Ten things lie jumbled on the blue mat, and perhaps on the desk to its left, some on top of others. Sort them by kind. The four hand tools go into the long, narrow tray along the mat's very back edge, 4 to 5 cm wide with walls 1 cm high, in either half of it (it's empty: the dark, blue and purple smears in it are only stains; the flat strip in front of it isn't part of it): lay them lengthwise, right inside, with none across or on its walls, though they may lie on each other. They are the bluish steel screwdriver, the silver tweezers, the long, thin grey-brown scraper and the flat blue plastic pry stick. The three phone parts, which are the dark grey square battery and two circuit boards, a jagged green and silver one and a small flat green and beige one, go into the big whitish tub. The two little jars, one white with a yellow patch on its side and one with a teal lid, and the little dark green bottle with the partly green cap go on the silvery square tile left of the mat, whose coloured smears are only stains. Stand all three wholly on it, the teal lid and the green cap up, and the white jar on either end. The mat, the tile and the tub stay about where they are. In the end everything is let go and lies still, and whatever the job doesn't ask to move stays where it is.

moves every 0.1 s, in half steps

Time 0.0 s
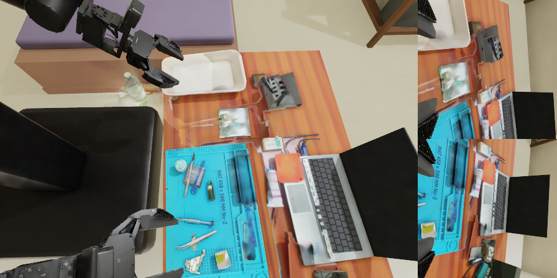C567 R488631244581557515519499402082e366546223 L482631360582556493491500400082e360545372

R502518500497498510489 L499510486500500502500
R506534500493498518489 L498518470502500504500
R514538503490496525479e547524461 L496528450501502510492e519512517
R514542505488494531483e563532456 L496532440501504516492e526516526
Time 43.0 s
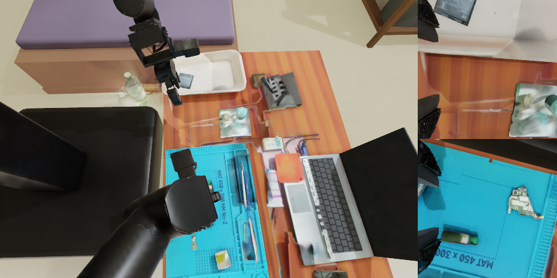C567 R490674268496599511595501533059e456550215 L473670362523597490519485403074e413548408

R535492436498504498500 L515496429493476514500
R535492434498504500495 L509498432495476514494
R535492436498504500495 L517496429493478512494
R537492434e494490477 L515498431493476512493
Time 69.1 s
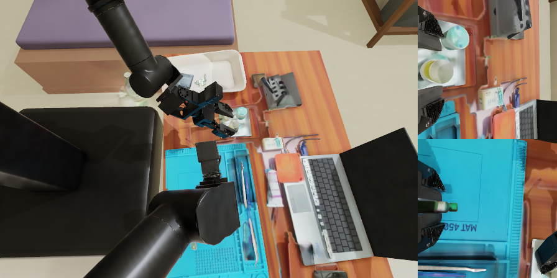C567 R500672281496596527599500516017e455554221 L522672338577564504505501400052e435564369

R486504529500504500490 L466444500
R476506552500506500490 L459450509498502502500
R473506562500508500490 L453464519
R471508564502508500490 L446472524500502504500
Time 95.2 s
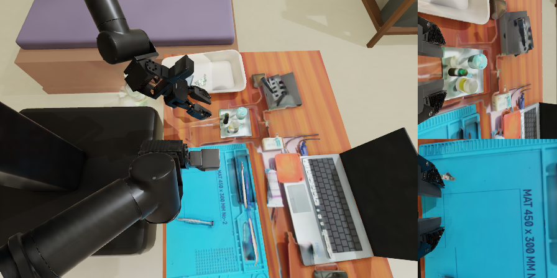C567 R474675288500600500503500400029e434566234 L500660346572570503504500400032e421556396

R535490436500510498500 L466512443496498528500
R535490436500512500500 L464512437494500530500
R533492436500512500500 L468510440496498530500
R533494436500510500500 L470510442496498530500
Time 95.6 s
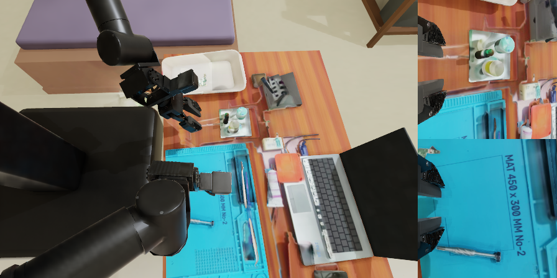C567 R481673275500600500495500400029e434564227 L491664334554584502506499400032e425557393

R533492434500510498500 L472508438496498528500
R535492434500510500500 L470508442498498528500
R533492434500510500500 L470510440496498530500
R533494438500508500500 L472510444496496530500e513516457
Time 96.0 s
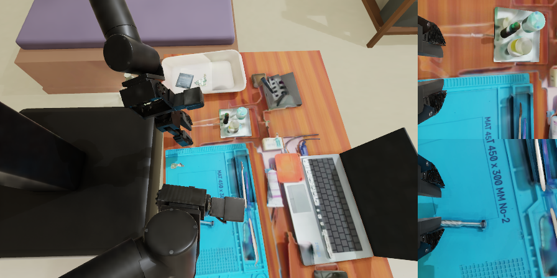C567 R487672262500600500489500401029e436562220 L483666323535594501507499400032e429560387

R526494440 L472510446498496530500e514518451
R517496465 L466512441498496530500
R507498486 L466514445498496530500
L486506465497496518500
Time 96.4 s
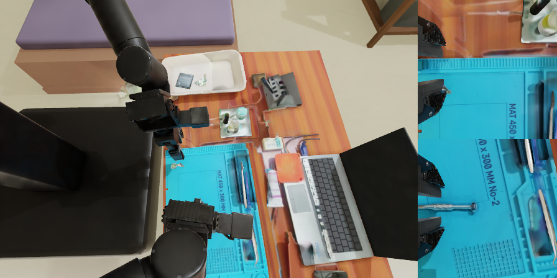C567 R490671256500600500488500401029e438560217 L476669312515599500510499400033e432563377

L490504473499498514500
L484506473499498516500
L484504465499498516500
L492504477499498512500
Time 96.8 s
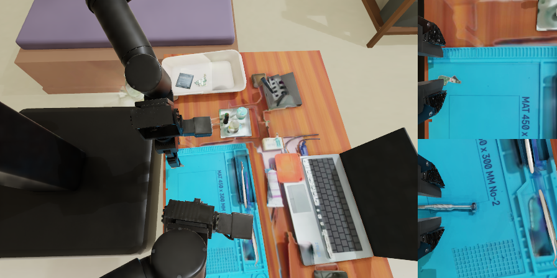C567 R490671256500600500488500401029e438560217 L472670307504600500511500401033e435563371

L493504481500498506500
L495502484500498504500
L493502483
L493502485
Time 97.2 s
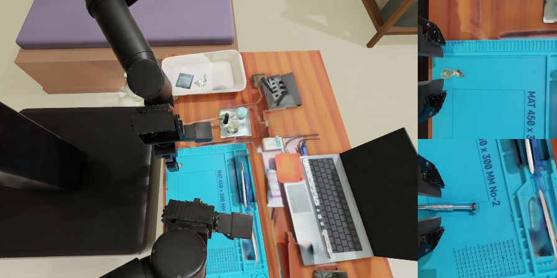C567 R490671256500600500488500401029e438560217 L471671304502600500512500401033e435564368

L493502487
L489504487500500504500
L487504487
L493502491
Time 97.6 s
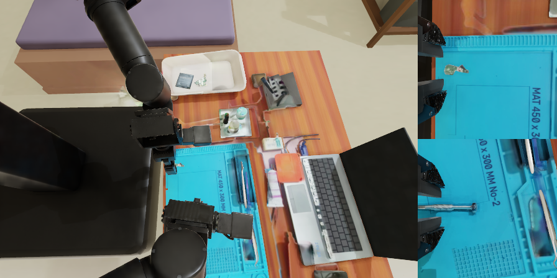C567 R490671256500600500488500401029e438560218 L470671302500600500512500401033e435564366

L498500496
hold
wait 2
R496518500500502500500 L498510500500504500500
R494534502 L498518498
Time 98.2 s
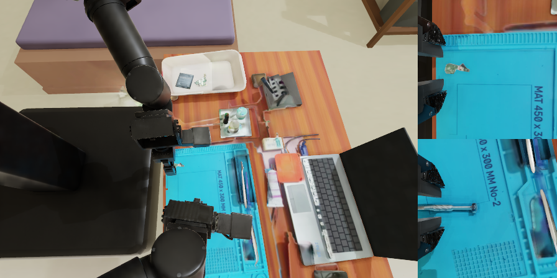C567 R490674256500600500487500401029e438561218 L469673301500600500511500401033e436564365

R496542500 L500536500
R502542498 L504548500
R504532496 L502542504
R502522496 L504530502
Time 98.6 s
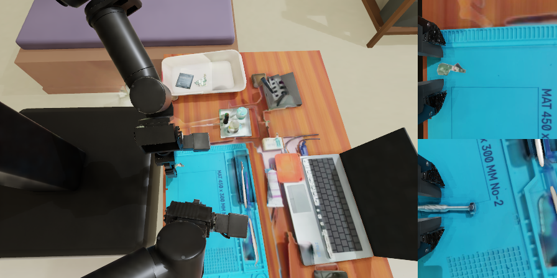C567 R489681257500600500487500401029e441561222 L469681301500600500510500401033e437564360

R502510496498500498483 L504518500
R502504498498500498483 L504512500
R502502498500500500474 L504506500
R504500498500500500481 L504504500
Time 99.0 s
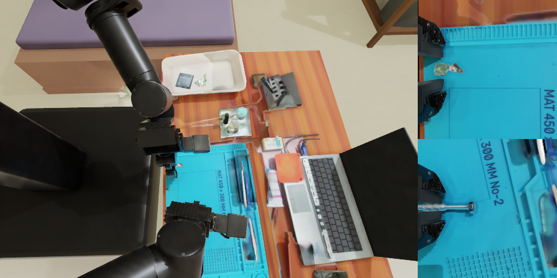C567 R489682256500600500487500401010e441561223 L469683301499600500510500400033e437564358

R504500498500500500490 L504504500
R504500498500500498490 L504504500e512496501
R502498500500500498490 L504504500e512496501
R500500500 L500500500500500500500
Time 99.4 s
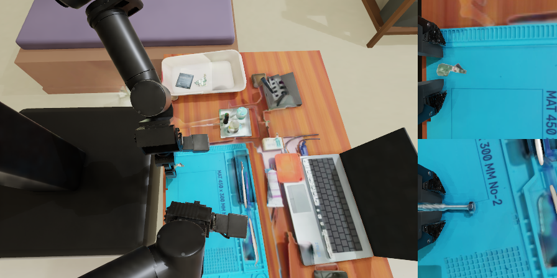C567 R489682256500600500487500401010e441561223 L468682301499600500510500400033e438564359

R500500500 L500500500500500500500
hold
hold
hold
L504498498500500500494
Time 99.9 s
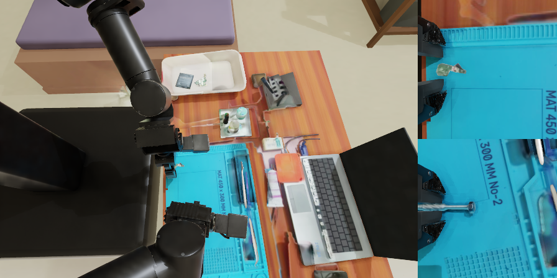C567 R489682256500600500487500401010e441561223 L468682301499600500510500400032e438563359

L510496497498502498494
R500496500 L510498497498502498495
R500492500 L508498499
R500482500 L504500500500500498484
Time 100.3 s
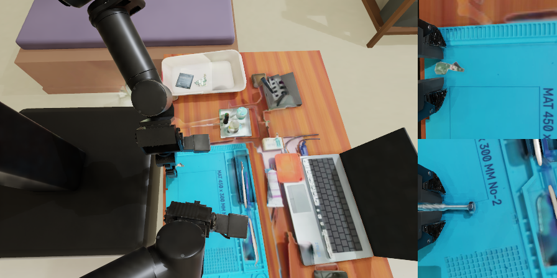C567 R490681256501600500487500401010e440561222 L469682301500600499510499400026e439563360

R498474500 L504498500500500498484
R500460500 L502500500500500500487
R500452502 L500500502502500500493
R502468502 L500500500500500500493
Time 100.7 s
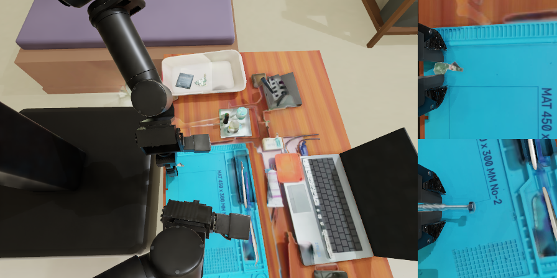C567 R490673256500600500486500401010e437561218 L469682301500600500510500400019e439563360

R500488504 L500500500500500500493
hold
L500496500
L500492500e509496509
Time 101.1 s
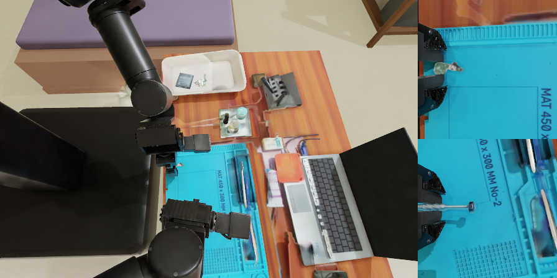C567 R490672257501600500487500401010e437561218 L469681301500600500510500400019e439563360

L500482498e509496519
L504474502
L504480498
L504484498
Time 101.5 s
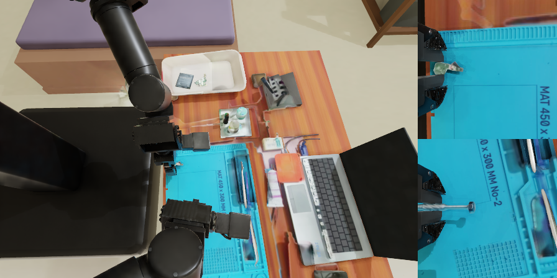C567 R489672257501600500487500401010e437561218 L469678301500600500509500400019e440563363

L504482500
L504482500
L502484498
L502484498
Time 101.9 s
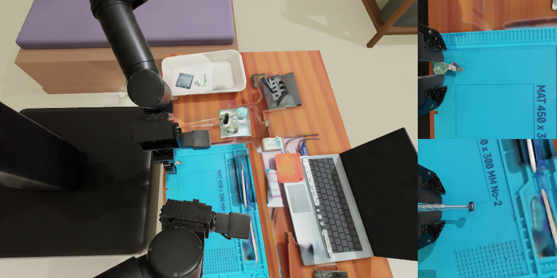C567 R489672257501600500487500401010e437561218 L469674301500600500509500400019e439563365

L502484498
L502486500
L500492498
hold
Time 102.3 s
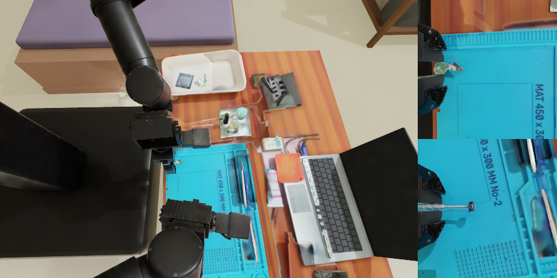C567 R489672257501600500487500401010e437561218 L469672301500600500509500400019e439562367

hold
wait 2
R515500493500510498490 L507486515500502500490
R529500488500518498490 L510474529
R539500485500530496490 L520472552500508500504
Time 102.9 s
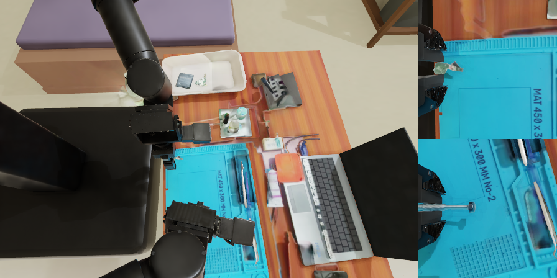C567 R493672255502600500478501402010e437561218 L469669305499600500507500400019e439561371

R541498487500536496490 L524472560500512500500
R537500485502538496490 L529478568500514498490
R535502484502538496490 L527484568500516498490
R535502482502540496490 L525492570500516498504
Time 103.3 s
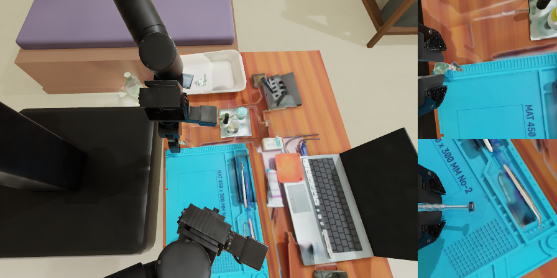C567 R501672252505600501453503412010e436562220 L474666318500600499497499400019e442557382

R535500486502540496490 L525496570500516498500
R535500484502538496490 L523498572500516500490
R535500484504538494490 L525498572502516500490
R535502484504538496490 L527500574502516498504e506480530
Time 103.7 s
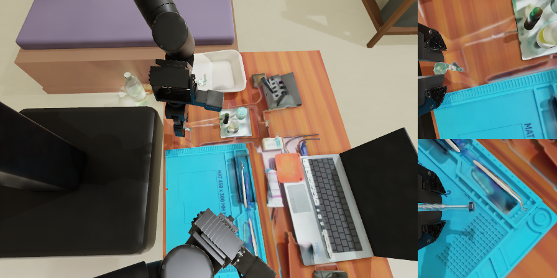C567 R508672249509600501431507428010e436563224 L478665331499600499486499401019e445552389

R535502484504540496490 L525500574502516498500e504480528
R537500487504540496490 L525500574502516498490
R537500485504538496490 L527498572500516498490
R537500485504538496490 L525500576502516500504
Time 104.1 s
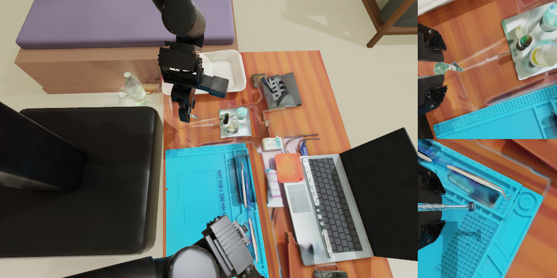C567 R516672245511599501414510449010e437563228 L482665345500600498474498403019e446548395

R539500485504538494490 L524500578504516500500
R539502487506538494490e521494510 L525500574502516498490
R537504485506538496490e527492508 L525500576502516498490
R538506479502536496490 L522500578502516500504
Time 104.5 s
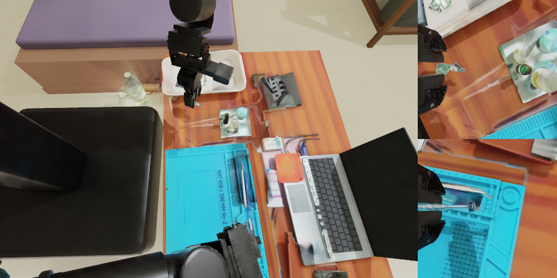C567 R523672242515599501404515475010e442563231 L486665359500600498464499407014e449543399

R537506487506538496490 L523498576502516500500
R533516490506528498490 L525498576502516500500
R531524486502516498490 L523500576502516500500
R500500500500500500490 L500500500500500500500
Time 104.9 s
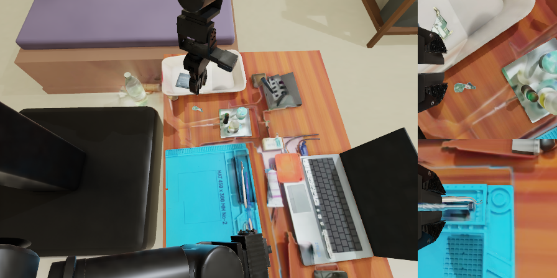C567 R529674240517598502402517490010e449560235 L490665372500600499455499411012e450539402

R500500500500500500490 L500500500500500500500
R506506498 L497502492496504502500
R506504498 L509500521
L502500506
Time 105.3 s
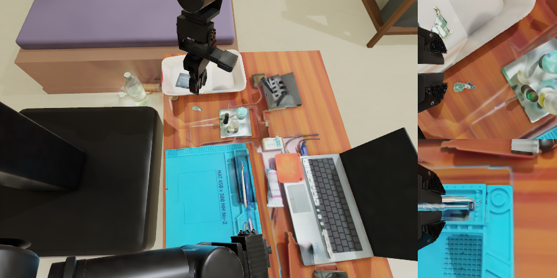C567 R529675240518598502402518491010e449560235 L490665371499600498455498411012e451539402

hold
hold
R502502504 L500504496500516500510
R504506502500504500490 L499506490500532500510
R504512500 L497506484500540500516
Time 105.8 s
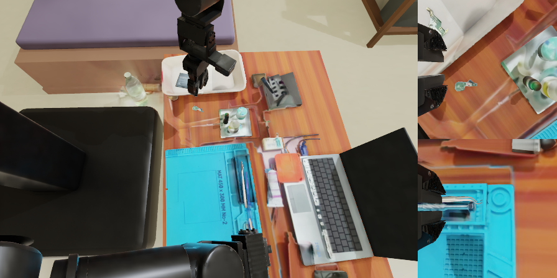C567 R530676240518598502402518492010e450560235 L489666370499600498442498418020e452538401

R502520500 L497506486500540498511
R498514498500500502514 L499508490502540498516
R498506500500498502508 L497508490502540500512
R502500500500500500506 L499506486500540500516
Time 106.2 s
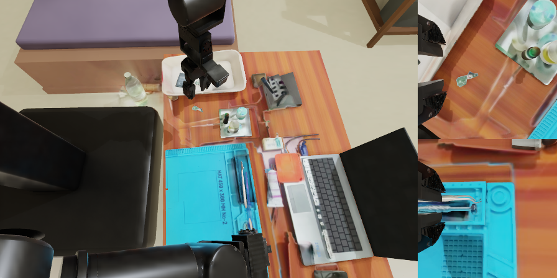C567 R530678240518598502402518492016e454558237 L489668367499600499422499438037e455537399

L499506488500540498511
L499506490500540498516
Re503496488 L497506490500540500511
Re505496488 L497506490500540500510
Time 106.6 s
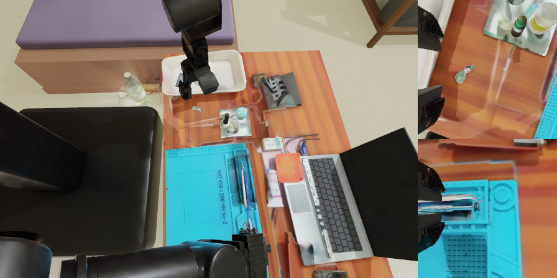C567 R530678241517598503402517494017e454558236 L488669365499600499408499462052e458536398

R503500492496494500500 L497506488502540500506e505500492
L497506490502540500500e505502492
L495508488500540500500
R496502500 L495508490500540500500
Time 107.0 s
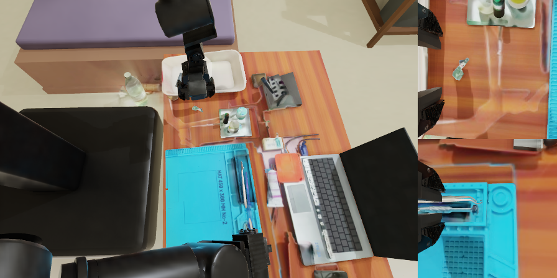C567 R530678241518598502402518492017e454557235 L488671363499600500401499489056e459536397

R498500496 L497506490500540498500
L497506490500540500500
L497508490502540500500
L501508492502534500500
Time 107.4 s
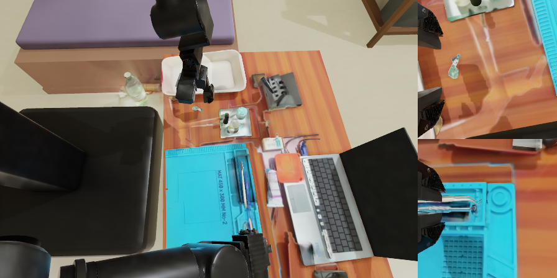C567 R530678240518598502402518492017e454557235 L487672361500600500401500517056e462535394

L499508490500528500500
L499508492500524500500
L498504496502512500500
hold
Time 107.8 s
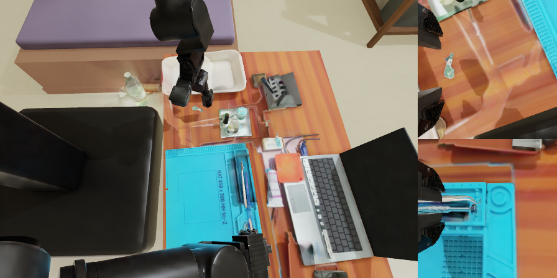C567 R530678240518598502402518492017e454557235 L487673360500600500404499529056e463535392

hold
hold
hold
R498484500 L500514496
R498466500 L501528492
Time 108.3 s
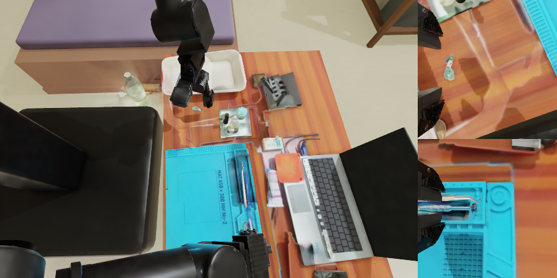C567 R529676240517599502402517492017e451559233 L488675359500600501404500530056e463536391

R484454499498492496500 L496540494498500500500
R466452498498486494500 L496544496
R448458494496484494500 L498538502
R448462494497484492500 L498528498
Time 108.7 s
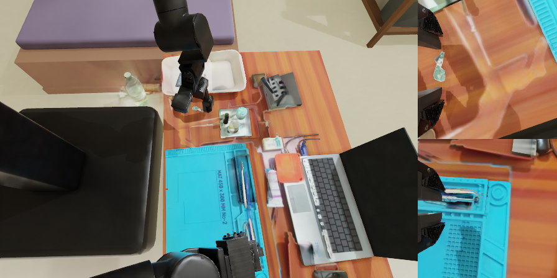C567 R522667238520598501403520483017e435563223 L487682359500600500404500530056e462541386

R446464496499482492500e426498443 L500518498
R446466494498484494500e434492445 L500512500
R466478498498490498500 L500506500
R470482504498490498500
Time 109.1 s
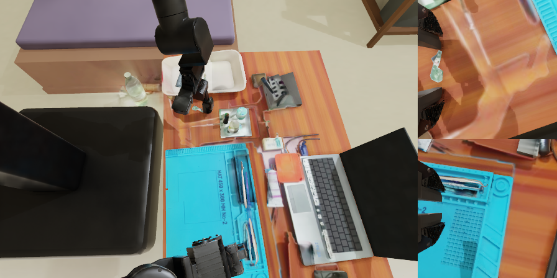C567 R513661237523597502406522474017e424562215 L487684359500600500404500530056e461543385

R470480496498490496500
R466482494498490498500
R478486498498494498500
R486488499498496498500
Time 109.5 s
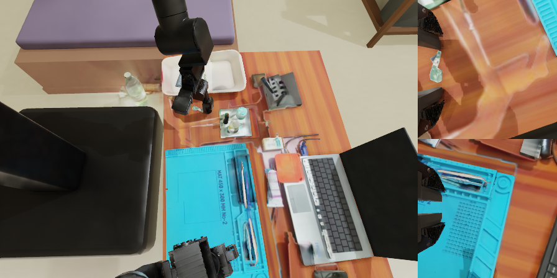C567 R508658237524597502408523468017e418561210 L487684359500600500404500529056e461543385

R484490497
R486490495500498498500
R488490497500496498500
R490492497
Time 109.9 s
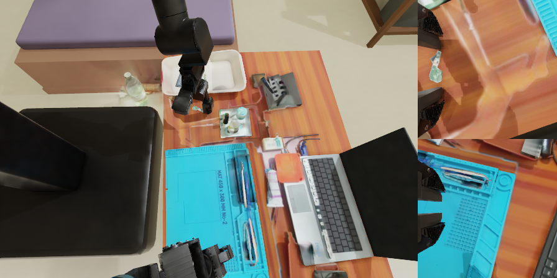C567 R505657236525597502409524467017e415560208 L487684359500600500404500529056e461543385

R490492497
R490492497498498500500
R494496498
hold
